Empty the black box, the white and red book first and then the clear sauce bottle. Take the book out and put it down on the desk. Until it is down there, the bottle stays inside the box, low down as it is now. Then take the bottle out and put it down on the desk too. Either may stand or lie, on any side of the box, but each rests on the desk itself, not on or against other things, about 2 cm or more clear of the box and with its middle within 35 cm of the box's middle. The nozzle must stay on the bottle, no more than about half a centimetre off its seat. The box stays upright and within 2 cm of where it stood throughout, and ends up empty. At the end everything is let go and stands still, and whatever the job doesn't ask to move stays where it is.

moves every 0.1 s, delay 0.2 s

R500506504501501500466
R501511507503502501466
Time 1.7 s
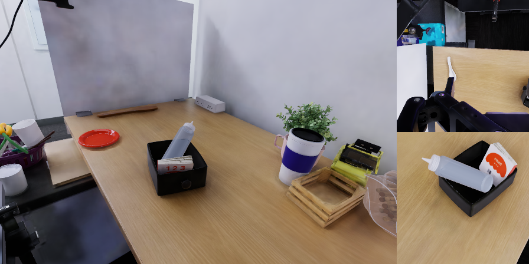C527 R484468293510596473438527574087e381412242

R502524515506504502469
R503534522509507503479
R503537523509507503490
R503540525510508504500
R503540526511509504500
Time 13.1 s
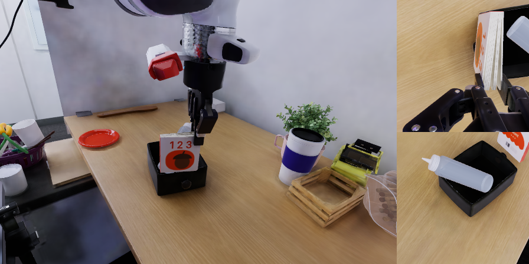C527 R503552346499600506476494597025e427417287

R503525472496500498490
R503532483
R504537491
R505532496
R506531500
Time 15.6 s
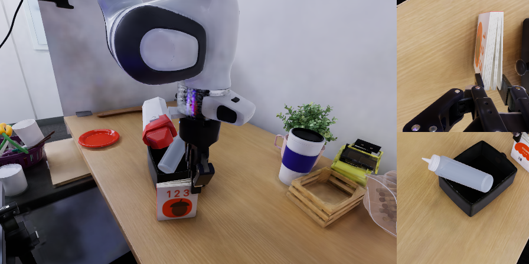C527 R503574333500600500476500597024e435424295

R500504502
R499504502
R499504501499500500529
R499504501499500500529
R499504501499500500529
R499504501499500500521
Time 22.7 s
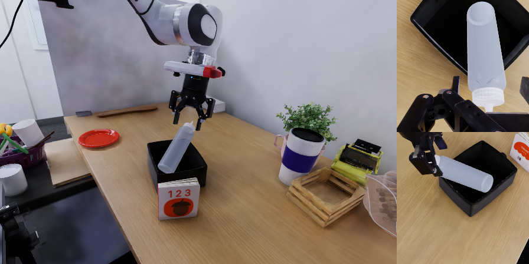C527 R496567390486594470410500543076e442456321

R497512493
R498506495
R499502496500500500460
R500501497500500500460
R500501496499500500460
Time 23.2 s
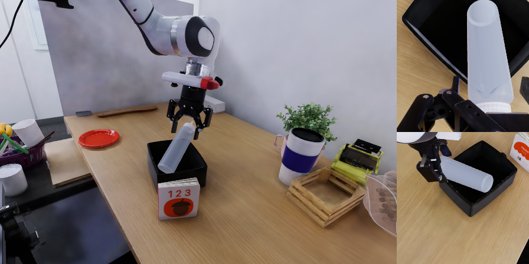C527 R494574388486594470410500543075e442456322

R499501496499501500460
R499501496499501500460
R499501496499501500460
R499501496499501500460
R499501496499501500460
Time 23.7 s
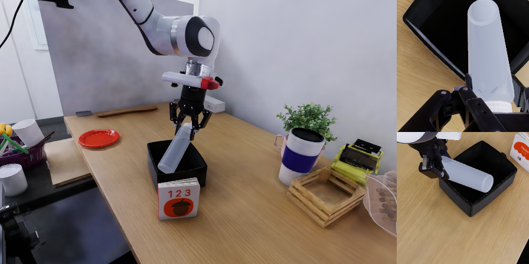C527 R495574388486594470410500543048e442456322

R499501496
R499501496
R499501497
R499501497
R499496497500501500490
R499490497501501499490
R499477499506501497490
R500463501510501495490
R500451502516501493490
R498443500519500492490
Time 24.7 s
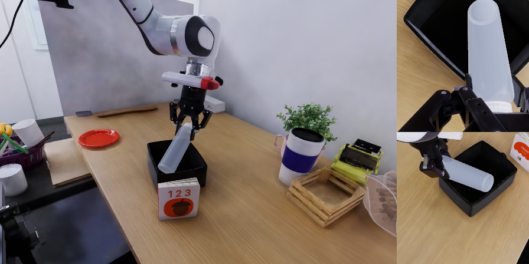C527 R495573388486595470410500543048e442455321

R495442498521500492490
R493444496521500492490
R491456494517500495490
R491466493513499497490
R492479494509499499490
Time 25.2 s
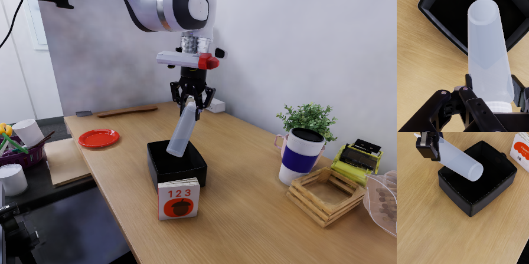C527 R498556392499600493410503544048e436437311

R494488496506500500490
R495493498504500501490
R496494501504500501490
R497494502503500501490
R498493503503500501490
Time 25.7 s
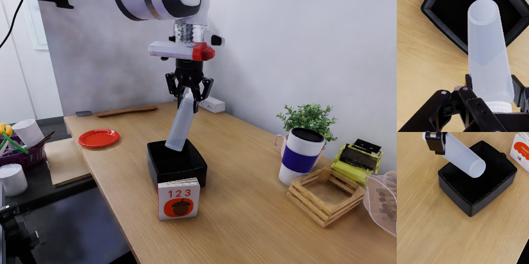C527 R496551389503600500410503543048e433429305

R498492503503500502490
R499492503503500501490
R499492503503500501490
R499492503503500501490
R499492503503500501490
R499492503503500502490
R498493502503500502490
R498495501
R498497501
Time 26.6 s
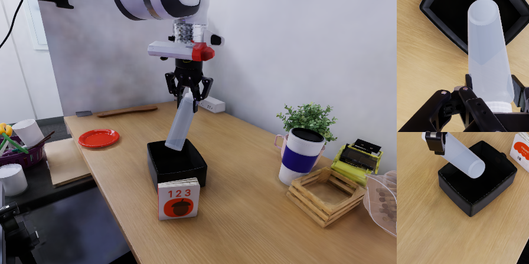C527 R496550390503600501410502543048e432429304

R498498501
R498498501
R499498501
R499498501
R499498502
R499499502
R498499502
R499499502
R499498502
R499498502
R499495504504500500490
R499493506507500498490
R498486511513500496490
R497481514518500494490
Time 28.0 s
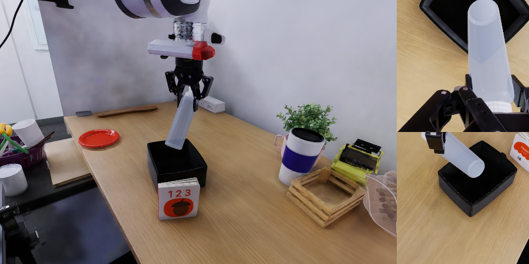C527 R496549390503600503410502543048e432428303

R495477517522500492490
R494476517523500491490
R493479520524500491490
R494483523524500491490
R495492531524500490490
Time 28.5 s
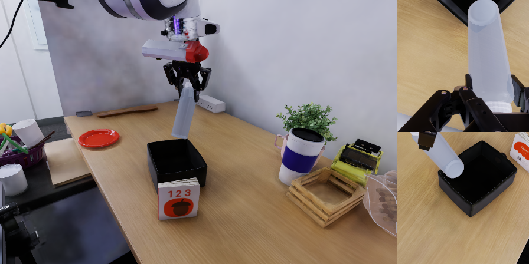C527 R497544397513596524410501544048e430424300

R496500537524500490490
R498518534519500492490
R501536529514500494490
R506546524510501496490
R508547518507501498490
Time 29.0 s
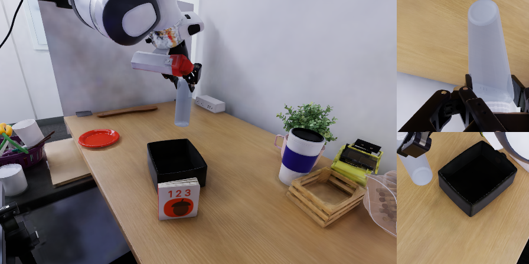C527 R493540410526580553410501543048e433425299

R509542516504501499490
R509534515
R509527514
R507518513
R507516512
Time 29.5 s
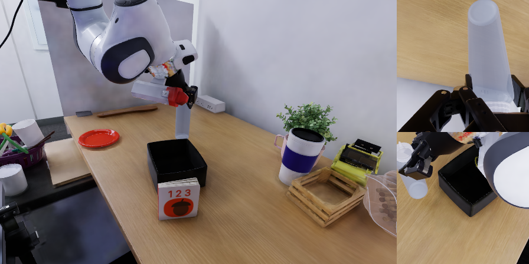C527 R493555412529576558410500545048e441435306

R506515511
R506515511
R506514510
R506515510
R506515510
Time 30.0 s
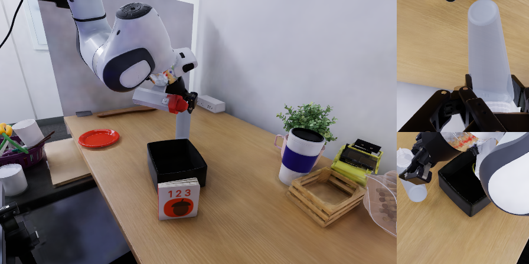C527 R493559412529576558411500545048e443439308

R506515510
R506513509
R506510509
R506508509
R506506509
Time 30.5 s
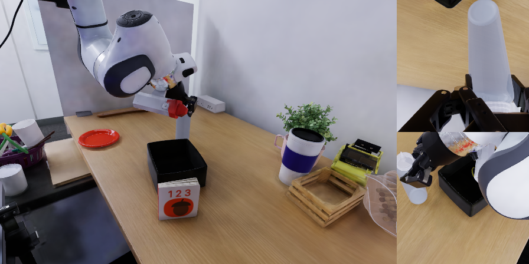C527 R493562412529576558411500545048e444441309

R506506509
R505506508
R504505506
R503505506
R503505505
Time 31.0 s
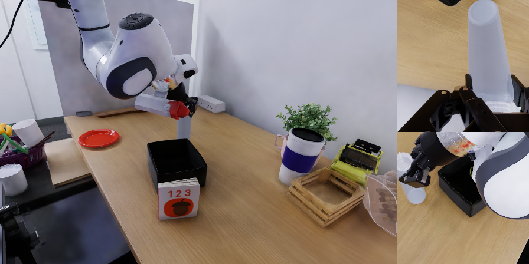C527 R494563413529576558411500545048e445442309

R503505505
R503505505501499500540
R503505505501499500540
R503505505501499500540
R503505504500499500532
R503505504500499500523
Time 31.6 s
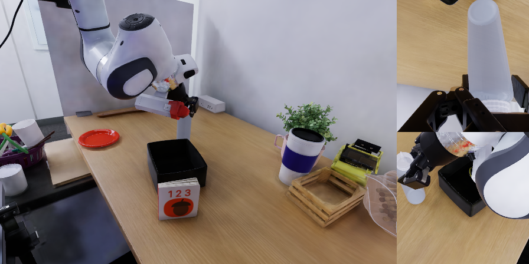C527 R494563414529576559410500544055e446442309

R502505504500499500513
R502505504
R502505504
R502505504
R502505504
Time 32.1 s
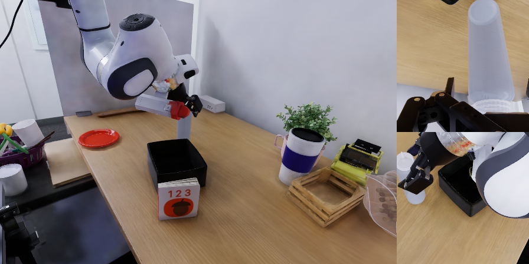C527 R494563414529575559410500544087e446442309

R502505504
R502504503
R501502502
hold
R499495497
R497490494
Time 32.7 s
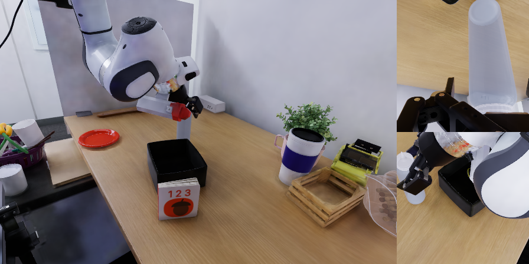C527 R495564414529575559410500544087e447443309

R493475483
R489460473
R485446465
R482438459
R482447461
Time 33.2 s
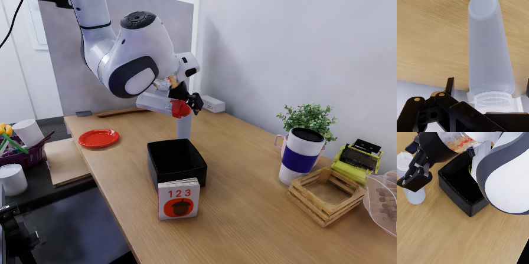C527 R495559414529574560410500544087e446440307

R482460464497501501500
R485477471496501502500
R488489477496501502500
R491496483497501503500
R493498486498502503500
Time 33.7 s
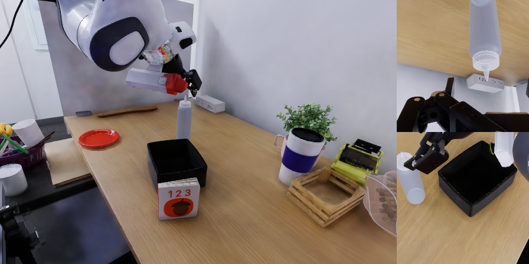C527 R492543407530573561409502542087e440428297

R494499487498502503500
R494498489498502503500
R494497490498502502500
R494497490498502502500
R494497490498502502500
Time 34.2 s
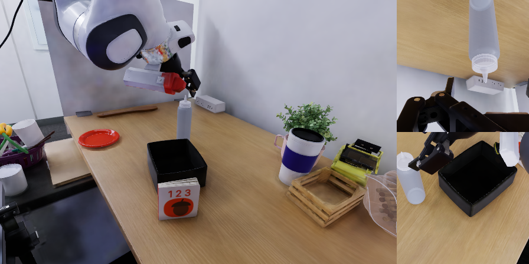C527 R491543405530574561409502542087e439427296

R494496490498502502500
R494496490498502502500
R495496491
R496497492
R497497493
R497498493
R497498493
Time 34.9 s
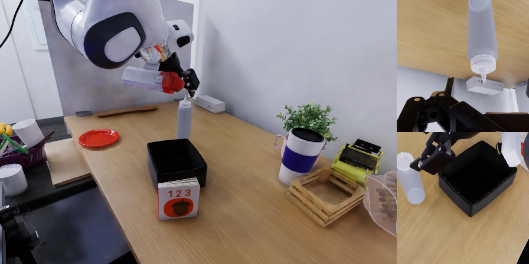C527 R490543405529574560410501543087e439426296

R497497493
R497497493
R497497493
R497497493
R497498493
R498497494
R498498495
R499499496
R499500497
R500500498
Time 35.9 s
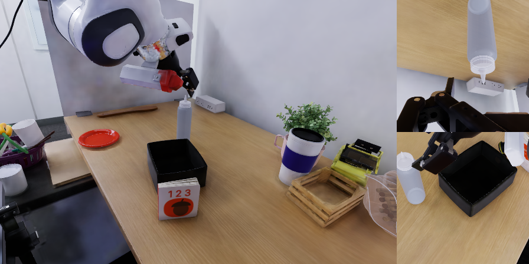C527 R489542404529575559410501543087e437425295

hold
hold
hold
hold
hold
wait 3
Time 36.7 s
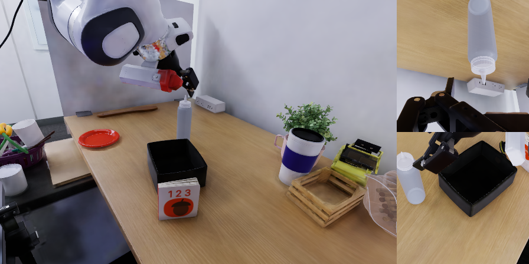C527 R489542403529575559410501544087e437425295

hold
hold
hold
hold
hold
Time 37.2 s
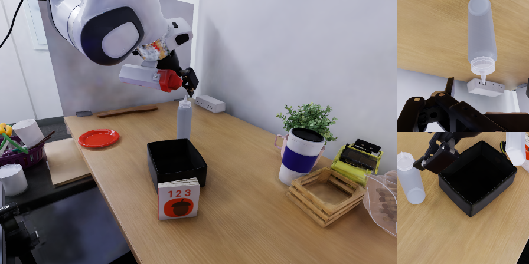C527 R489542403529575559410501544087e437425295

done
